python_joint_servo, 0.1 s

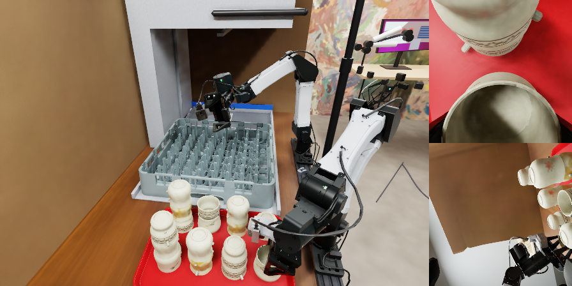R joints 12 95 61 18 -67 89, 371 -5 277, 15 98 -10, -27 -6 -96, 94. L joints 55 57 27 -46 20 57, 152 358 63, 42 -2 -91, -8 -100 -2, 68. Camera 207 764 624, 17 -85 -49, -98 -19 -2
right.servo_j([0.204, 1.656, 1.072, 0.320, -1.168, 1.553])
right.gripper.move(0.094)
left.servo_j([0.964, 1.003, 0.477, -0.797, 0.350, 0.991])
left.gripper.move(0.068)

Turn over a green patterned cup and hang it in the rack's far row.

left.servo_j([1.005, 0.800, 0.478, -0.894, 0.377, 0.982])
left.gripper.move(0.027)
